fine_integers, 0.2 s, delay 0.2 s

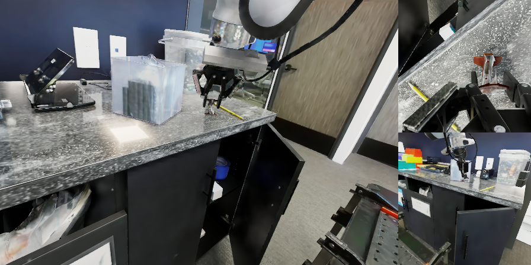R 731 110 63, 22 -15 -96, 56 83 0, 38. Camera 337 503 218, 67 -62 -42, -62 -77 14
73077,11019,6336,8434,27579,-1204,3761

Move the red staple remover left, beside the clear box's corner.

72815,11107,6610,8330,27747,-1149,45
